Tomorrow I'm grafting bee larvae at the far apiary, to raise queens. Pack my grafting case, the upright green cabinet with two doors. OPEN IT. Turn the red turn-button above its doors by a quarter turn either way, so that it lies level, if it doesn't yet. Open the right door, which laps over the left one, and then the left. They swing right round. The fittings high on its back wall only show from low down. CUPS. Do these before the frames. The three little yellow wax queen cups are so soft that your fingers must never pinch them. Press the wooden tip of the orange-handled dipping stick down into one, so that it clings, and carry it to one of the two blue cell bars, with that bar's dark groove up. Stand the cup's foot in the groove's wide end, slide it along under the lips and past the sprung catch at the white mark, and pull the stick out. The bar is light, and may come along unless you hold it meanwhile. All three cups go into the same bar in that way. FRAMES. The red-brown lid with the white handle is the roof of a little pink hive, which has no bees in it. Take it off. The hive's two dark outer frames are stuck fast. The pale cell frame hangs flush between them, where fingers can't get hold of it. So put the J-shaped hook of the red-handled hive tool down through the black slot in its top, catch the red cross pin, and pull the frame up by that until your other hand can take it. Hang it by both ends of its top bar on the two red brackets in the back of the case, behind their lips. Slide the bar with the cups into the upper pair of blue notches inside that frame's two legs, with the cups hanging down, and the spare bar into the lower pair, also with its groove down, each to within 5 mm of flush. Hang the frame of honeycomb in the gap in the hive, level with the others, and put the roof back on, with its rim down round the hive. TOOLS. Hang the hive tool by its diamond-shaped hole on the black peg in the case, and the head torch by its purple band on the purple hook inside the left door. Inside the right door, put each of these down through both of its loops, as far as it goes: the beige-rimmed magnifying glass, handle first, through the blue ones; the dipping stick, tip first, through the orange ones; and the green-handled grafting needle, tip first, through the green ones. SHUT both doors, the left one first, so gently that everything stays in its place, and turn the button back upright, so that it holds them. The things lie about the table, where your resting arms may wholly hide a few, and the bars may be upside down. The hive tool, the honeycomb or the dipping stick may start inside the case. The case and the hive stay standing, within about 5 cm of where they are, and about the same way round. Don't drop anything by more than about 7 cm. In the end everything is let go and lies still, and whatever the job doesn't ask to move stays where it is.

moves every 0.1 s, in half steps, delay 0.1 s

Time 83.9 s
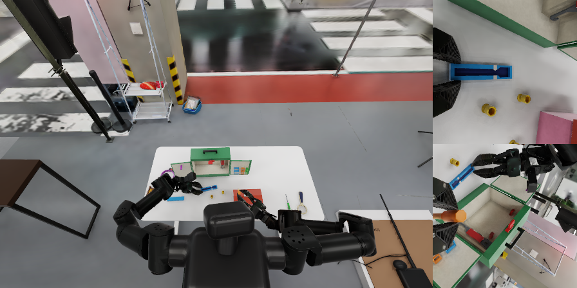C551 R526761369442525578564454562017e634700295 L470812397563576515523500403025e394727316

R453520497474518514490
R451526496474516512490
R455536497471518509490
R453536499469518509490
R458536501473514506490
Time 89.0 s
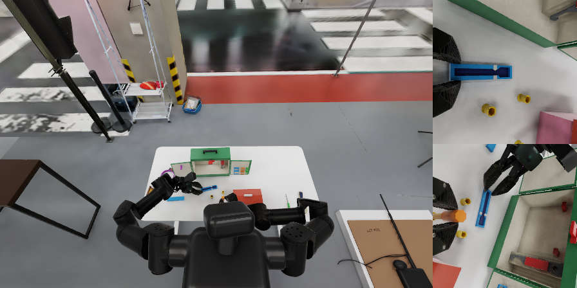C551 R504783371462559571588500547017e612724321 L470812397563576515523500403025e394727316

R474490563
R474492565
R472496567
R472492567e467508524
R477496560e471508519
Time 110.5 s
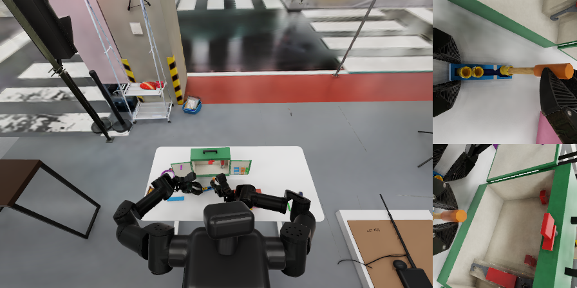C551 R490786403461555573588500547017e595732329 L470812397563577515523500403025e394727316

R500500500500500500490
hold
hold
R502504498
R502494489
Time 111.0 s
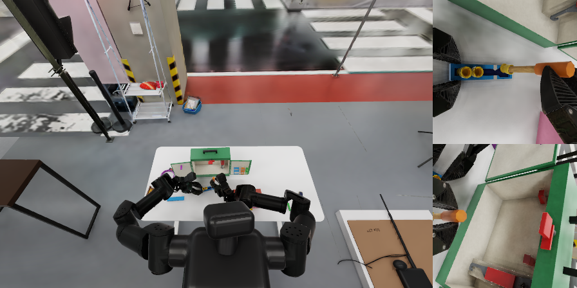C551 R490786403461555574588500547017e595732329 L470812397563577515523500403025e394727316

R505484481498500498490
R505484481
R505484491498500498490
R504496501
R502502512
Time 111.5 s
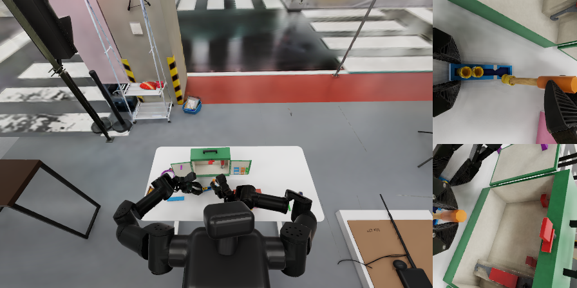C551 R490784399461558572588500547017e596731329 L470812397563577515523500403025e394727316

R502508512
R499504504
hold
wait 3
R499502504
R499504508
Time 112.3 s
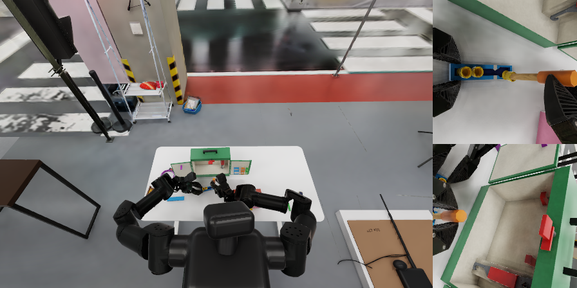C551 R490785401461557572588500547017e596731329 L470812397563577515523500403025e394727316

R499506508
R499506506
R498508502
R500508500
R500510500
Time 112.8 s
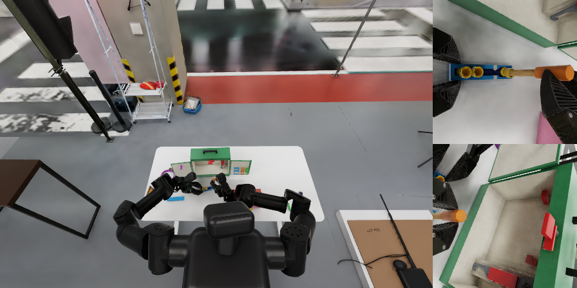C551 R490786402462557572588500547017e595731329 L470812397563577515523500403025e394727316

R500510500
R500512500
R500512500
R500510498
R500500500
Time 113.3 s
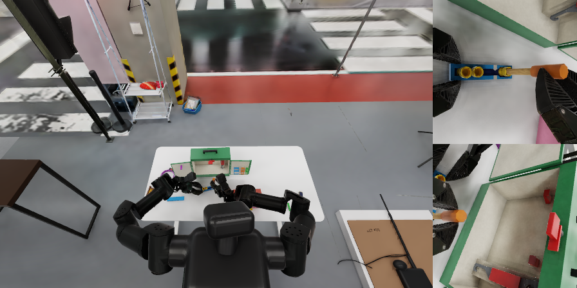C551 R490788403461557573588500547017e595732329 L470812397563577515523500403025e394727316

hold
hold
hold
hold
R489500498
R479500495
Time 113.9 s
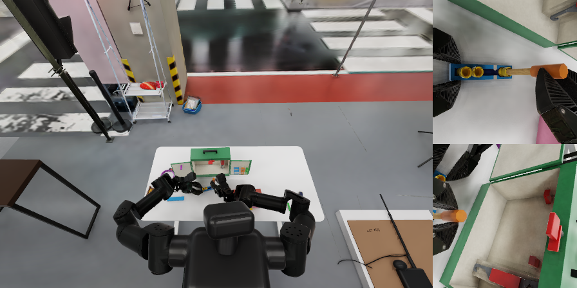C551 R490788403462557572588500547017e594732329 L470812397563577515523500403025e394727316

R470500493
R473500494
R468502493
R464502492
R472492492
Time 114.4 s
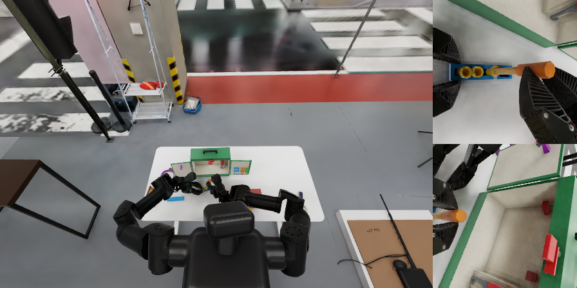C551 R482788401462557572588500547017e589733331 L470812397563577515523500403025e394727316

R485480494
R500452502
R507428505
R508446509e512492500
R504478510e505504495
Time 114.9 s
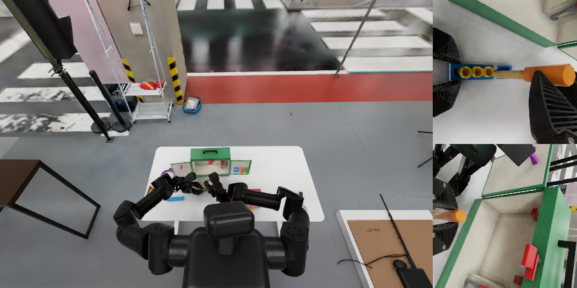C551 R481779400462558572588500547017e588732333 L470812396563577515523500403025e394727316

hold
hold
hold
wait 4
R525486506502502502490 L500500500500500500514
R553472512502506502490 L500500500500500500513
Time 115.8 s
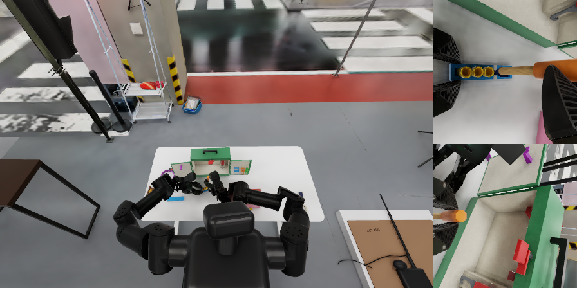C551 R481777401461557572588500547017e589732332 L470812396563577515523500403026e394727316

R561470516500506500490 L500498502500500500510
R557466515500504500490 L503496504502500500507
R561464516502506500490 L503496504
R559466515502506500490 L502494502
R557466515502504500490 L489480498
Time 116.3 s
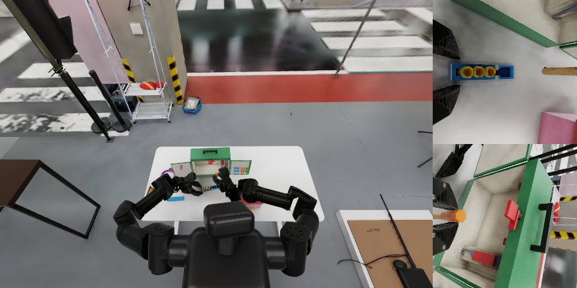C551 R496770404465557574590501543017e600727330 L470813396562577515523500403039e394726316

R561464516502506500490 L477468496
R559468517500506500490e536484482 L471468495
R557468515500504500490 L486458488500502500500
R563466516500506500490 L499446480500504498500
R559468515502506500490 L505446481
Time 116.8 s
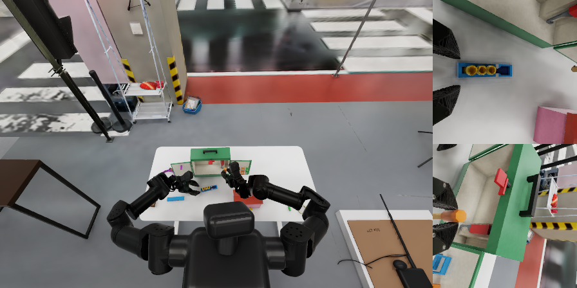C551 R510763407468557576592501539017e609722326 L466805394563577515523500403040e390722314

R553466514502504500490 L521452480500506500500
R555470511500504500490 L543454477500508500500
R559466517502506500490 L557448475502510498500
R538478510 L536466484502506498500
R536478508502504498490 L536466486502506498500
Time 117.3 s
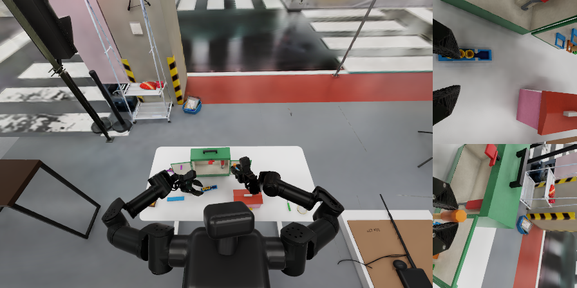C551 R524755411471556577594501534017e617715321 L474794388564576511517499401040e387718314

R544476509 L543462479500506500500
R555470517502504500490 L557450477502508498500
R538480512 L540464485502506498500
R530486507500504500490 L538466484502506498500
R534488509e512494486 L547460478502508498500
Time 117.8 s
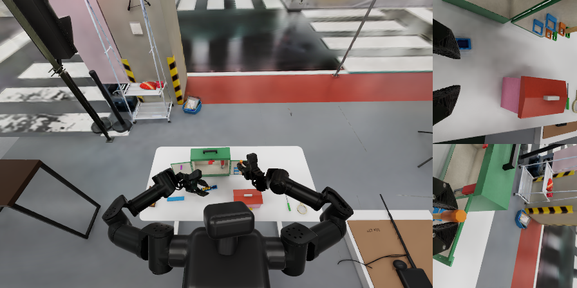C551 R533751413473556578595501532017e622710317 L483785383565576507512499401040e388718316

R540486512500504500490 L557452477502510498500
R532494509 L540466483502506498500
R515506506 L534470486502506498500
R507516503 L528474487
R504518501 L530474487502504500500e514512510
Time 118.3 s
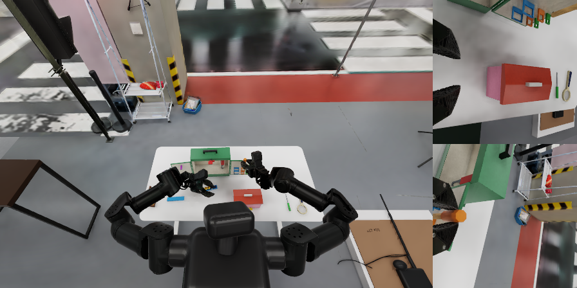C551 R539749415474556579595501530017e624709315 L493778378566575504507499400040e390718319

R502516500 L525478490502504500500e511512508
R502512500 L522484488
R500510500 L517488491500504498500
R500510500 L515486493
R500510500 L513488494
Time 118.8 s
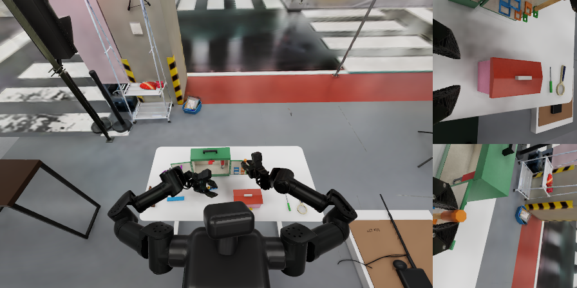C551 R540752416475556579595501530017e624710315 L498774376566575502504500400040e392720321

R500510500 L513488494
R500510500 L514488496
R500508500 L510490498
R500506498 L506494499
L502496500
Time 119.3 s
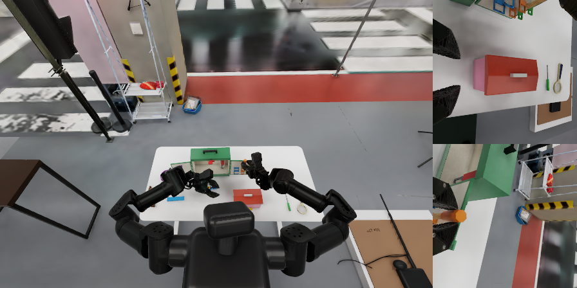C551 R540753416475556579595501530017e623710315 L500772375567575502504500400040e393720322

L502498500
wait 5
R501504504
R499510506
R497512509500500498490
R497512507
R501510506
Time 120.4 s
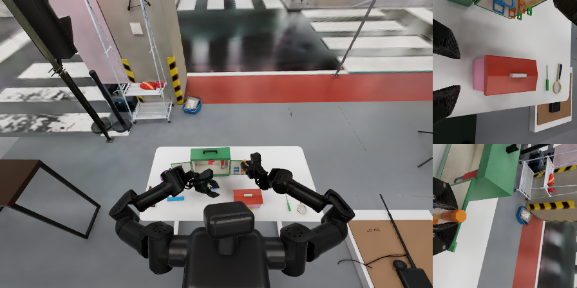C551 R539755417475557579595500530017e623711315 L500771375567575502504500400040e393720322

R503510504
R500510502
R498512502
R500514502
R500512500
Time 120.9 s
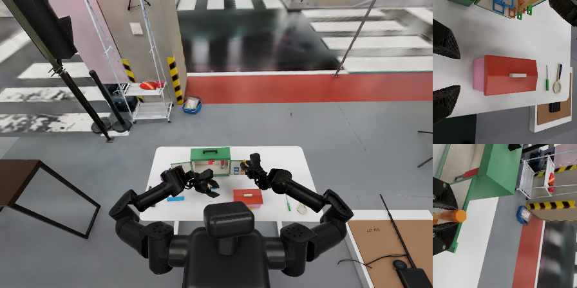C551 R539758418475556579595500530017e622712316 L500771375567575502504500400040e393720322

R502514498
R500512500
R502516500
R500514500
R500514500
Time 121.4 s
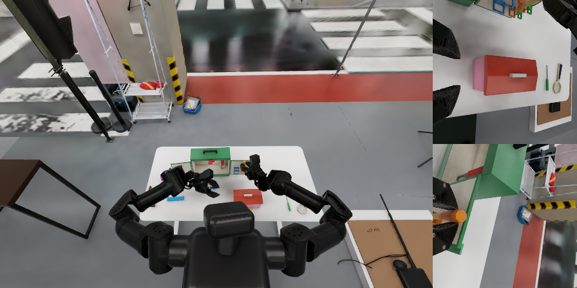C551 R539761418475556579595500530017e622713315 L500771375567575502504500400040e393720322

R500514500
R500516500
R500514500
R500514500
R502514500
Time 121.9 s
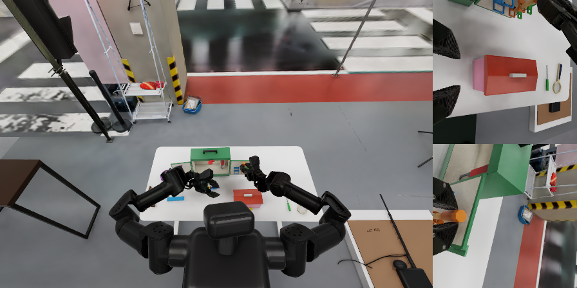C551 R539764418475556579595500530017e621715315 L500771375567575502504500400040e393720322

R500516500
R500514500
R500514500
R502514500
R500518500
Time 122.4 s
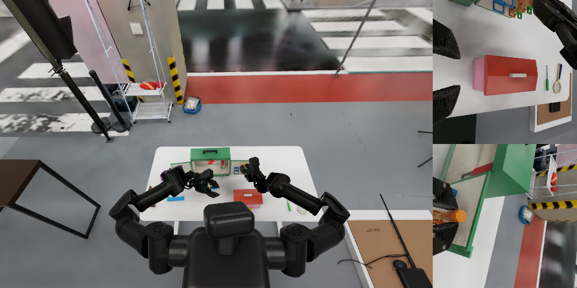C551 R539767418475556579595500530017e621716315 L500771375567575502504500400040e393720322

R500514500
R500514500
R502514502
R500516500
R500514500
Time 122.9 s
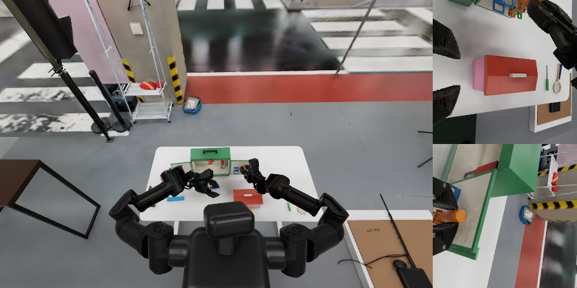C551 R539770418475556579595500530017e621717314 L500771375567575502504500400040e393720322

R500514500
R502514500
R500516500
R500514500
R500508500
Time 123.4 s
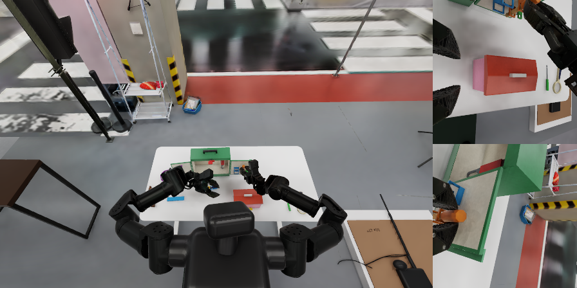C551 R539774418475556579595500530017e620718314 L500771375567575502504500400040e394720322

hold
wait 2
R500502500498500500514 L526500500500502500500
L552502498
R502500500500500500508 L566504497
L565506500
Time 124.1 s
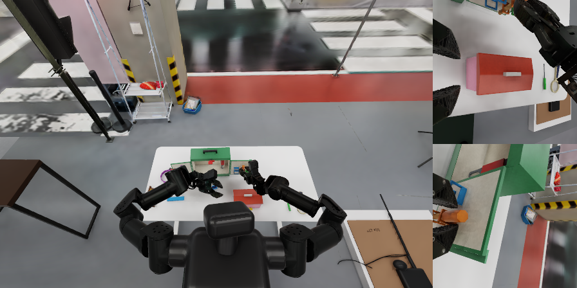C551 R539775418475557578595500530026e620718314 L507772374567575502503500400040e398722326

R504492489 L565506500
R507486481 L563506500
R516472463 L557504499
R521462454 L547504501
R523462454 L539504502
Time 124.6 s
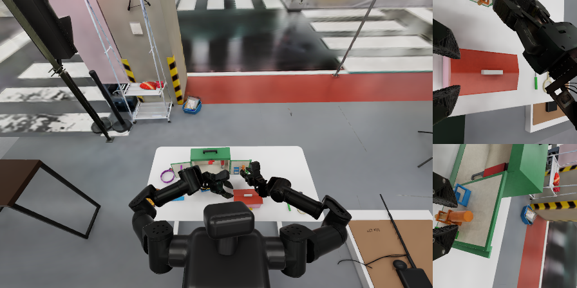C551 R541771412475557578595500530026e623716311 L522773374567574502502500400040e410728333

R512474472 L523504502
R520486487504504499514 L518502501
R529492493504508501514 L517504503
R534494495504508499511 L518504501
R526494496504506499505 L513504504
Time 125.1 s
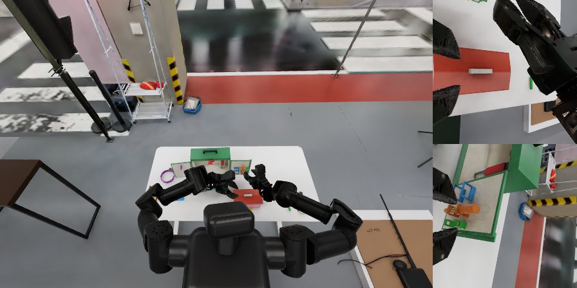C551 R547766407477555580596500527037e628711305 L529773373567574501502500400040e416730336

R520494497 L511504504
R518496497502504500500 L509504503
R516494497 L507504503
R516496497502504502500 L507502503
R516494497 L507502503
